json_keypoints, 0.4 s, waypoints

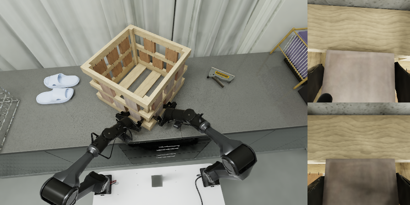R 317 -38 88, 49 64 -59, -79 61 0, 77. L 299 87 86, 65 -52 -56, 62 79 -2, 77. Camera -88 1 882, 51 -2 -86, -7 -100 -2
{"right": {"points": [258.4, -115.1, 159.0, 355.2, -67.8, 87.4, 278.5, -9.0, 87.8]}, "left": {"points": [221.2, 149.8, 152.3, 328.8, 125.4, 84.7, 269.2, 49.2, 86.5]}}

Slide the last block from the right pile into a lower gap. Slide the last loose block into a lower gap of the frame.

{"right": {"points": [259.0, -113.9, 159.2, 349.2, -61.8, 87.5, 286.0, -13.1, 87.7]}, "left": {"points": [222.7, 147.7, 151.7, 326.5, 119.2, 85.2, 278.2, 55.0, 85.7]}}
